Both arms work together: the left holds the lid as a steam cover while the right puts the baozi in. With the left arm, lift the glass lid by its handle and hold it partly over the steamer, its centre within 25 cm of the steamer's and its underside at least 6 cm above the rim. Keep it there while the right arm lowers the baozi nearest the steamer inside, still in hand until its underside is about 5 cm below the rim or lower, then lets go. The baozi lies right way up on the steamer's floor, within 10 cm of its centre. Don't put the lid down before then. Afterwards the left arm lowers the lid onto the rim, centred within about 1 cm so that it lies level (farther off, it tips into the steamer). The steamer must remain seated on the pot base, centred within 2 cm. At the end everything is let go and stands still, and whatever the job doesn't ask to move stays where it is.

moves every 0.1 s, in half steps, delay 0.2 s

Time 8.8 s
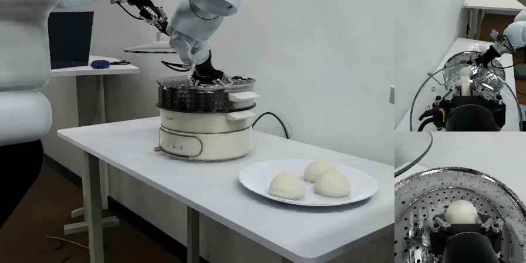C513 R514557594528571565590504457089e512483457 L481509621561566456442499418020e354487622

hold
R498476493
R497454488
R497414475
R499392459 Le485472509
R510390429508502496500 L514500485e493470509
R517402404511504493500e499442385 L524506476
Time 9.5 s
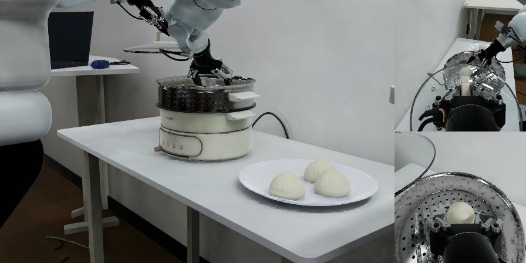C513 R512544589527572564590504457089e513478450 L481508620561565455442499419020e354487622

R526438376511506493500e483448360 L543508445
R535458367511504493500 L558506429
R542488355506506495500 L567508418e550508501
R546502353506508495500 L570512417e547478508
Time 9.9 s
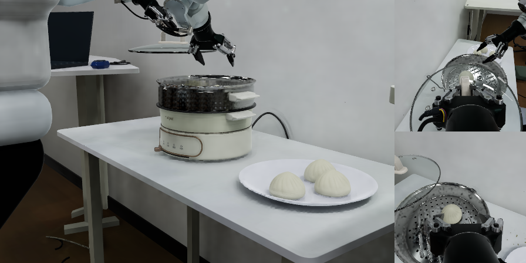C513 R515528569530564570590505457089e510469428 L489509612561566457443499418020e357484624

R544514362506506495500 L570520417
R547520369505506497500 L568528419
R540520394504506498500 L559534427
R531516418501506498500 L549536437
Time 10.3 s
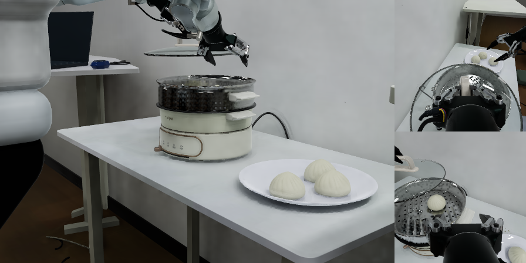C513 R523529544534558574589504456089e498463403 L503512597562565456443499418020e367482624

R513510457 L535536459
R505504484 L523532470
L511520489e508488503
L505512494e502482504
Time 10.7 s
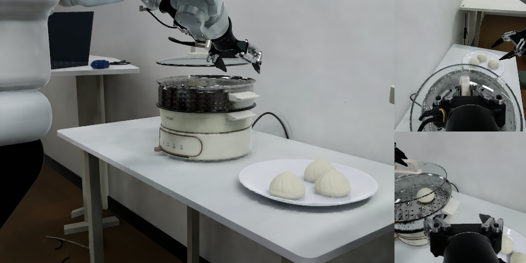C513 R528531534536557573588504453089e490459394 L511517587561566456442499418020e374481624

L502504504
L501502506
L500504503
hold
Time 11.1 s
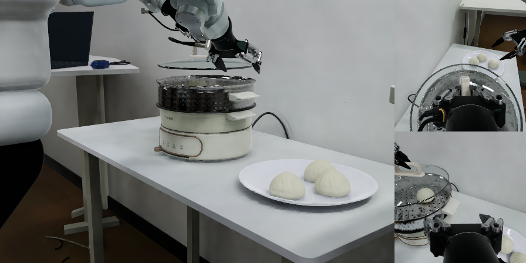C513 R528531534536557573588504453089e490459394 L511518586561566456442499418020e375480625

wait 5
L502516494
L503532487
L499544484
L497542488e496494502
